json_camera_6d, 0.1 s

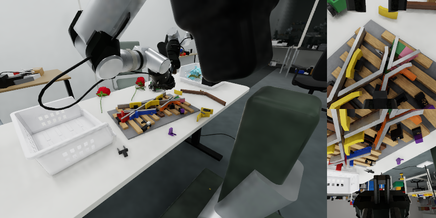R 28 -210 884, -18 94 -28, 97 12 -22, 20. L 8 -117 841, 18 34 92, 96 12 -24, 13. Camera 447, 0 -88 -48
{"right": {"position": [0.028, -0.210, 0.884], "rotation": [0.173, 0.308, 0.935, 0.969, 0.119, -0.218], "gripper": 0.020}, "left": {"position": [0.008, -0.117, 0.841], "rotation": [0.193, -0.933, 0.302, 0.964, 0.123, -0.236], "gripper": 0.013}}

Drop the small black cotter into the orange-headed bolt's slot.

{"right": {"position": [0.027, -0.201, 0.881], "rotation": [0.173, 0.310, 0.935, 0.969, 0.117, -0.218], "gripper": 0.019}, "left": {"position": [0.008, -0.117, 0.841], "rotation": [0.193, -0.933, 0.302, 0.964, 0.124, -0.236], "gripper": 0.000}}
